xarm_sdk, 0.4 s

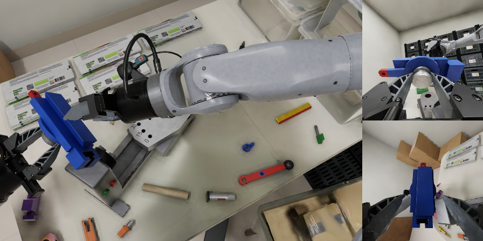R 436 58 302, 37 83 -41, 21 -50 -84, 82. L 448 125 267, 18 -94 29, -97 -22 -12, 40. Camera 117 23 809, 41 -21 -89, -47 -89 0
right.set_servo_cartesian([435.8, 58.3, 302.4, -116.1, -20.9, -13.8])
right.set_gripper_position(844)
left.set_servo_cartesian([448.2, 124.6, 266.8, -22.0, -72.0, 124.1])
left.set_gripper_position(410)

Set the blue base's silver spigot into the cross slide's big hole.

right.set_servo_cartesian([443.7, 76.4, 295.0, -115.6, -20.8, -14.0])
left.set_servo_cartesian([449.0, 124.9, 268.0, -22.1, -71.8, 124.4])
left.set_gripper_position(2)
